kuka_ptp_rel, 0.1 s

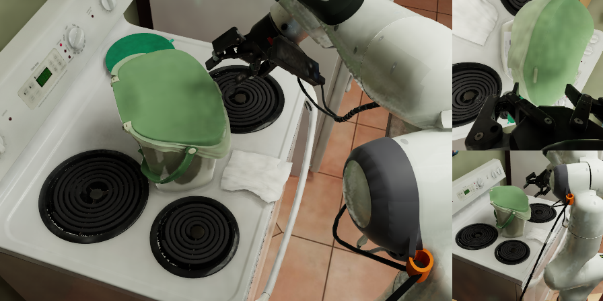R joints 7 2 -14 -113 48 109 -27, 590 82 219, 13 69 -71, -3 72 69, 89. Camera -76 288 911, 56 -18 -81, -29 -96 2

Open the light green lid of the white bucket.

PTP_REL {A1 -0.07, A2 -0.05, A3 0.03, A4 -0.04, A5 0.08, A6 -0.10, A7 -0.15}
